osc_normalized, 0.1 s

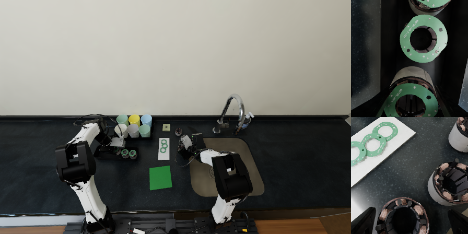R 397 -112 36, 49 50 -72, 71 -71 -1, 74. L 383 307 57, -1 -23 -97, -100 8 -1, 46. Camera -42 -38 849, 66 -3 -75, -2 -100 2

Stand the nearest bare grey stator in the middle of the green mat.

[0.001, 0.000, -0.015, 0.000, 0.000, 0.000, -0.54, -0.002, 0.001, -0.024, 0.003, -0.003, -0.006, 0.48]
